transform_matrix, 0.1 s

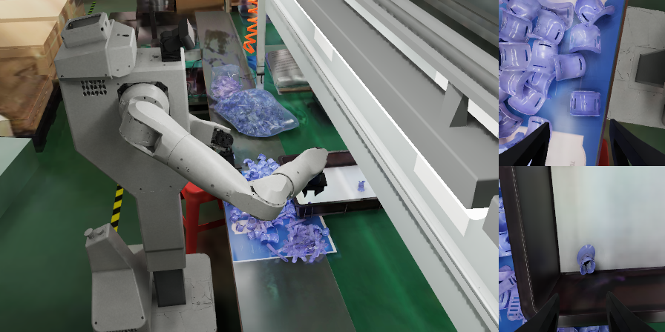R 590 -30 110, 0 25 -97, 100 -5 -1, 39. L 286 96 76, 6 -33 -94, -99 -15 -1, 49. Camera 138 -1529 1304, 11 82 -56, 99 -14 0
right matrix: 0.051 0.999 0.004 0.590 0.968 -0.051 0.247 -0.030 0.247 -0.009 -0.969 0.110; gripper: 0.039
left matrix: 0.137 -0.989 0.062 0.286 -0.933 -0.150 -0.326 0.096 0.332 -0.013 -0.943 0.076; gripper: 0.049

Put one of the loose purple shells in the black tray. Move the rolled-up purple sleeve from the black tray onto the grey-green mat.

right matrix: 0.006 1.000 0.003 0.595 0.975 -0.006 0.223 -0.020 0.223 0.002 -0.975 0.112; gripper: 0.040
left matrix: 0.117 -0.992 0.041 0.280 -0.935 -0.124 -0.332 0.087 0.334 0.001 -0.943 0.074; gripper: 0.050
